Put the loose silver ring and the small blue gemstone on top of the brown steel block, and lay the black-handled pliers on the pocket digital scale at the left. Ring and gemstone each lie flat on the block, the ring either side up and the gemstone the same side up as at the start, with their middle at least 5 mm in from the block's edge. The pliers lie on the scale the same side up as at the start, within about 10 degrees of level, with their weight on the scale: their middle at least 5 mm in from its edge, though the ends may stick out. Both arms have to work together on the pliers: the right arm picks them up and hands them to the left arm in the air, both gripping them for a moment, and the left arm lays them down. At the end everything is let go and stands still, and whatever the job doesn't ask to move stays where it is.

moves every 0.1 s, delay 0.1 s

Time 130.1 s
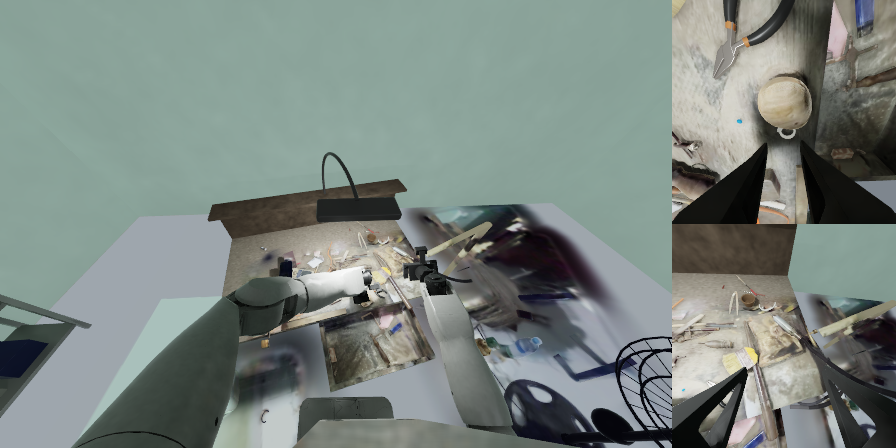C546 R590682365509560579599485500089e581652214 L529730344500600501518501402038e455618289 E500547

L502513495
L501513494
L502508497
L503504500
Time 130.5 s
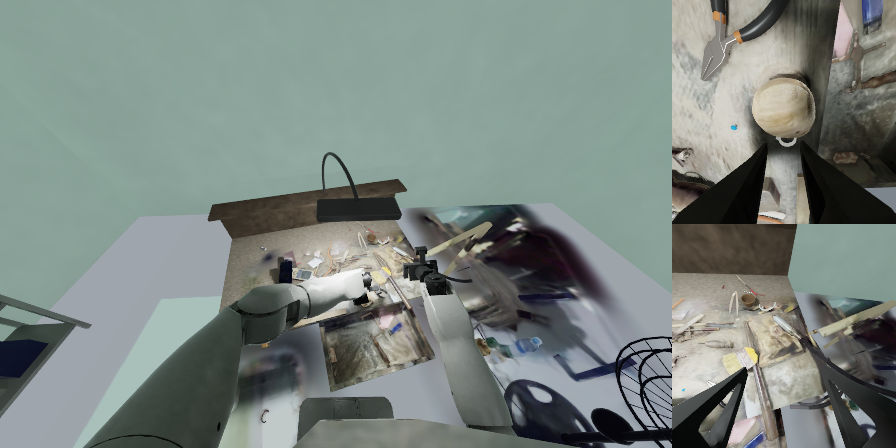C546 R590682365509560579599485500089e581652214 L529734343500600501519501402038e457622286 E500547

L503504500e505509493
L501506500e505510491
L501509496
L502507496
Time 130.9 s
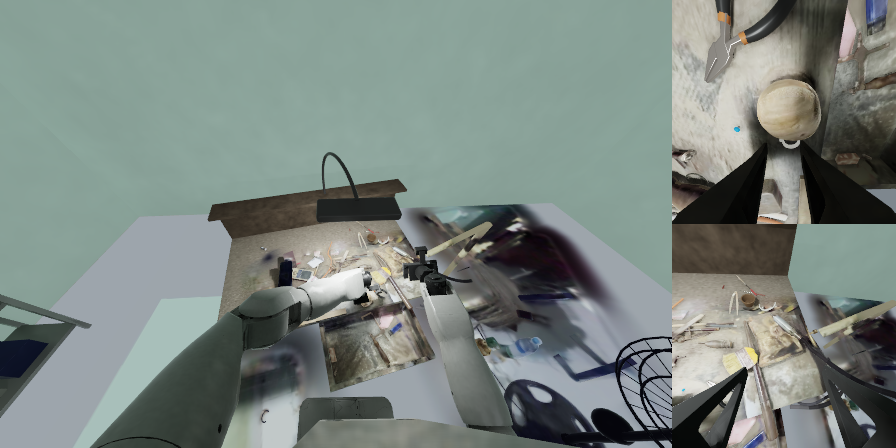C546 R590682365509560579599485500089e581652214 L529734344500600501519501402038e458623284 E500547

L504503498
L503501500
L502500501
L502500501
L502501501
L502501501
L502501500
L502501500
L502501500
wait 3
L501501500500500500495
L501501500500500500495
